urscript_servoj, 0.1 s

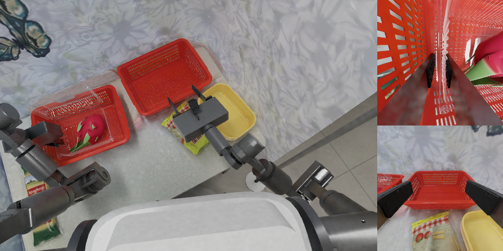R joints 119 -88 -134 -109 -10 60 30, 491 -13 193, 88 39 -27, 41 -91 0, 94. L joints -112 -100 65 -116 7 127 9, 412 495 43, 15 -17 -97, 27 -94 20, 15. Camera 67 10 997, 35 -4 -93, -11 -99 0
servoj([2.0784, -1.5307, -2.3427, -1.8963, -0.1684, 1.0439, 0.5200]) # right
rq_move(1) # right
servoj([-1.9478, -1.7534, 1.1381, -2.0248, 0.1263, 2.2132, 0.1593]) # left
rq_move(214) # left

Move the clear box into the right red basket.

rq_move(229) # left
